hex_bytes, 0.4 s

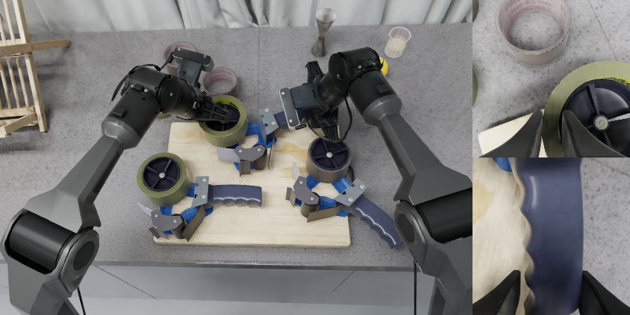R 112 663 457, -18 94 28, -20 -31 93, 41. L -112 629 455, 20 87 44, 91 0 -41, 14. Camera 722, -6 88 47, 100 7 0

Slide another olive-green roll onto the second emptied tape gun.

800800800800800800C057F18067FC7F67F67FEB93
